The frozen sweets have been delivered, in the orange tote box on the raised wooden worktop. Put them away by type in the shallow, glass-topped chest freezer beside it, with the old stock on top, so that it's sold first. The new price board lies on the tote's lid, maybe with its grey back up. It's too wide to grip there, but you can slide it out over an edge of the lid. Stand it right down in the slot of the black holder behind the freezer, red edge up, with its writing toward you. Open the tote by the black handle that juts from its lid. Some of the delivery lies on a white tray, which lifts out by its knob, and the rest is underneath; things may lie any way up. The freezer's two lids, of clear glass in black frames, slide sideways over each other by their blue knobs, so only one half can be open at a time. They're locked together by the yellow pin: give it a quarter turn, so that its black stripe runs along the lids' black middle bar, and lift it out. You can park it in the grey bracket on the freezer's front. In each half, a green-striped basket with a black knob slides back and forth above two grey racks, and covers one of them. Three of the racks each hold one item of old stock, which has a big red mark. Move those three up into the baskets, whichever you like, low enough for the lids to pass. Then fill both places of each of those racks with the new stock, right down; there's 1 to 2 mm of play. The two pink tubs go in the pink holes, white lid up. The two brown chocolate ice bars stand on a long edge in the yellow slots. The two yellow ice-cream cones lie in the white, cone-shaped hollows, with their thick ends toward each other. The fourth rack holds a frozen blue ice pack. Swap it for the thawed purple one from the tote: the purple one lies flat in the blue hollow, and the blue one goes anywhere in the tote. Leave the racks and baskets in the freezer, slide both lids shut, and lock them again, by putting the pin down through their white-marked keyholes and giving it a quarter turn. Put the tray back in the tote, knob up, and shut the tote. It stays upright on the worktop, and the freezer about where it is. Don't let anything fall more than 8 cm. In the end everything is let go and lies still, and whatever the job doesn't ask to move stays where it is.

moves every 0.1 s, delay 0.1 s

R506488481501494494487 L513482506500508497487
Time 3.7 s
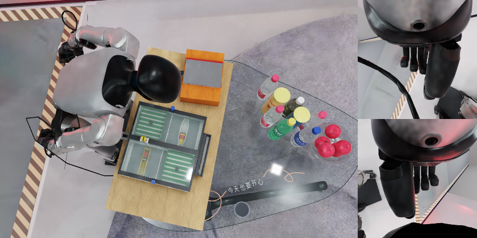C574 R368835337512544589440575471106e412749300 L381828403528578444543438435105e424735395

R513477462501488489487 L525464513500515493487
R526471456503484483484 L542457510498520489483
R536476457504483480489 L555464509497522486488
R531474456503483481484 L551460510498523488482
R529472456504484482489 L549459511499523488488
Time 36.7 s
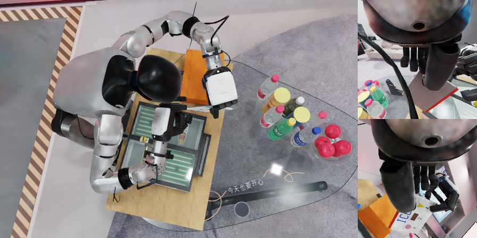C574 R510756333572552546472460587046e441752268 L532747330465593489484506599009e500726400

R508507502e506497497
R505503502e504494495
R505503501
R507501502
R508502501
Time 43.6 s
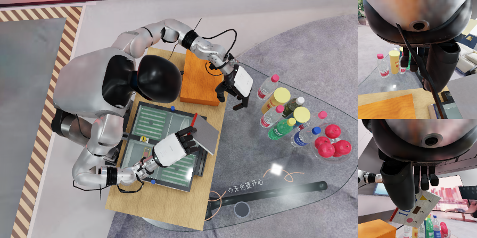C574 R515765311563555554548417529009e426751275 L553786348461574446414490550041e493739400

R498499497508503505497 L500516504493494492500
R498500497509503506497 L497522504492493492500
R498500496511504508497 L493532507491492492500
R499499498508503505497 L498520506494494493500
R499499495510504507497 L502507505498497494500
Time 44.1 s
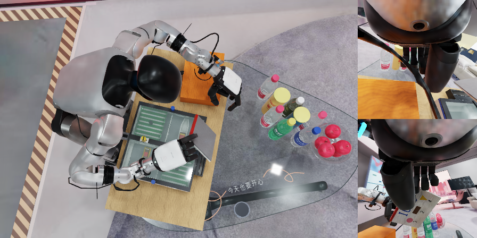C574 R515766308563555556558420514009e423750276 L549797350472569433408502539041e485746403

R500501492513506509497 L503499503500500496500
R500501490517507512497 L500500502
R501501489518507512497
R501501489518506513497
R502502489518506513497
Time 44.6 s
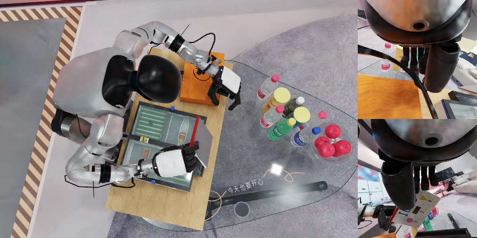C574 R516768301560552561572431488009e421749277 L550797350475569432408504539041e483747403

R504502489518505513497
R505502489517505513497
R506502488517504513497
R507503488517503513497
R509504487518502513497
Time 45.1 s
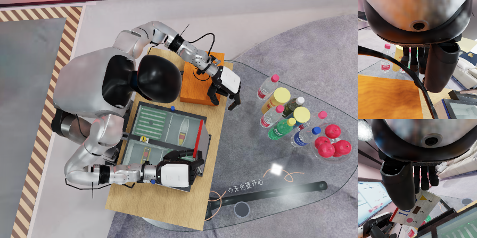C574 R519771294555547569582456465009e421747275 L550797350475569432408505539041e483747403

R511504487518502512497
R507502491511501507497
R506503491510501507497
R506502491509500507497
R508501491509500507497
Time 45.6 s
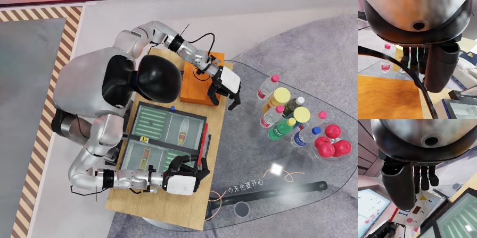C574 R523773289550539577587479455009e425747272 L550797350475569432408505539041e483747403

R505500493505501504497
R504500495503500502497
R504501495503500501497
R505502495503500502497
R504503495503500502497
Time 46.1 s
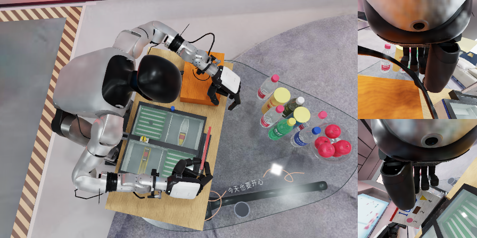C574 R525775286549534580587489451009e428748271 L550797351475569433408505539041e483747403

R503504496503499503497
R503501498
R502499499
R501497501
R501497501498499498497
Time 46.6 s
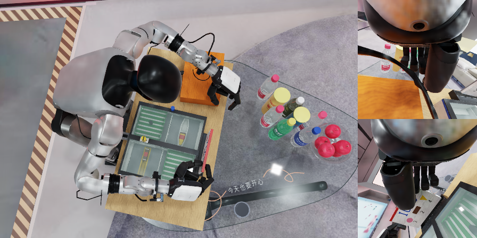C574 R525777285548533581587495451009e429748270 L550797351475569433408505539041e483747403

R501496501498499498497
R501496501498499498497
R501496500498499498497
R501496500498499498497
R501497500
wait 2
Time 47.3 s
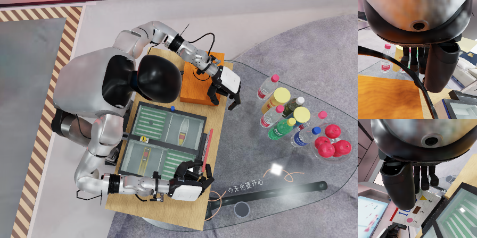C574 R525776285548533581587493451009e430748270 L550797351475569433408505539041e483747403

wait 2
R502501500501500503497
R504502499502500506497
R505503498503500508497
R504503498505501509497
R504504497505502509497
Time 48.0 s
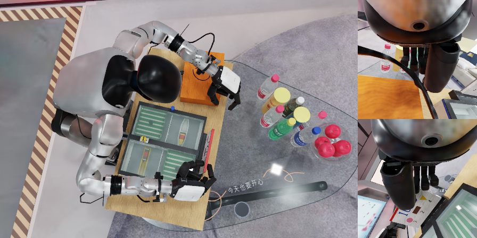C574 R527777285545535582588500452009e432747268 L550797351475569433408505539041e483747403

R505503497505502509497
R503505498503501506497
R501506499502501504497
R500507499
R499509498
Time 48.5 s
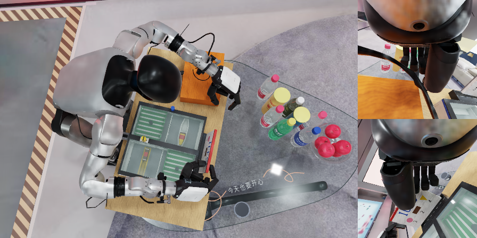C574 R528778285543535583587508452009e434746266 L550797351475569433408505539041e483747403

R499509497
R499509498
R501506497500499500497
R502505495500498500497
R503505493500497501497
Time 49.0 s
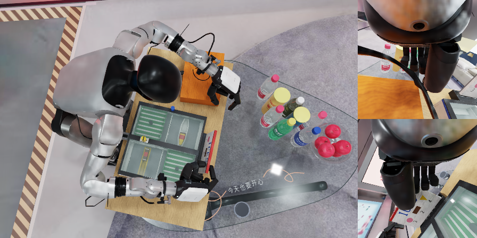C574 R529780284542534584588509453009e435747266 L550797351475569433408505539041e483747403

R503505493500497501497
R501505496499498501497
R500504499498500501497
R500504500496501502497
R501504501496501502497
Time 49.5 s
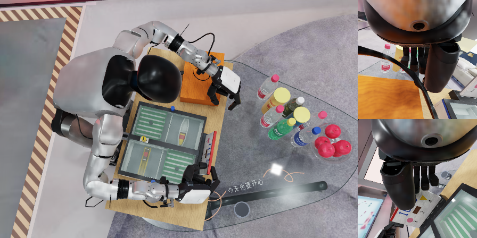C574 R530780284539536585589508456009e437747266 L550797351475569433408505539041e483747403

R500504500497503502497
R500504499498504501497
R500504499498505500497
R499504499499504500497
R497504499498503498497
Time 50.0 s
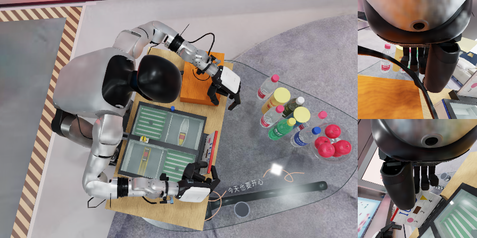C574 R530780285542538582588506452009e436747266 L550797351475569433408505539041e483747403

R495505500498502497497
R494506500498501495497
R494506500498501495497
R494506499498501495497
R494506499498501496497
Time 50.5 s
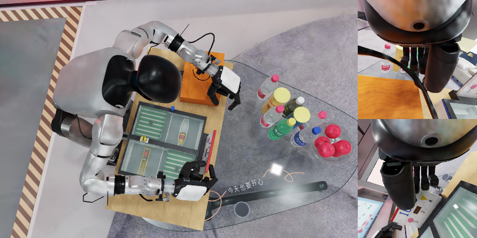C574 R528781286546536581587499451009e433749269 L550797351475569433408505539041e483747403

R493508499498501496497
R493508499498501496497
R493510499498501496497
R493510499498501496497
R494512499
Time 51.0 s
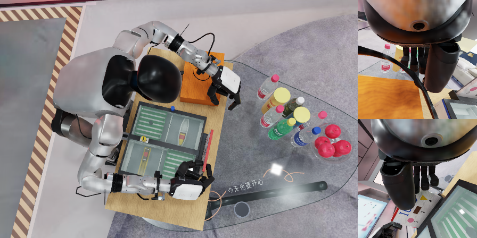C574 R526783286549534580587490452009e431751271 L550797351475569433408505539041e483747403

R496512498
R498510498
R499508498
R499507498
R498506498
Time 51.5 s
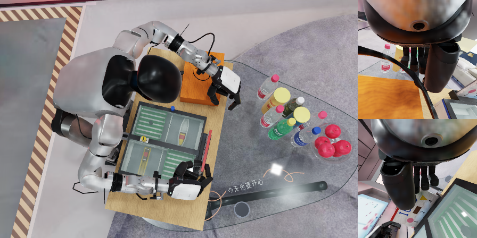C574 R525784286549534580587488452009e431752273 L550797351475569433408505539041e483747403

R498505498
R498505498
R499505498
R499504498
R499504499
R499502499
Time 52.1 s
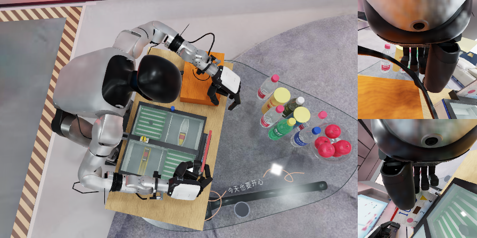C574 R525785286549534580587489451009e431752273 L550797351475569433408505539042e482746404

R499502499
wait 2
R499501500500500500540 L488499509503503499500
R500501500500500500540 L476499517505507499500
R500500500500500500528 L468497521506509498500
R499494497500499499511 L470492517504510497496
R497489491500499499507 L470491517503510496500
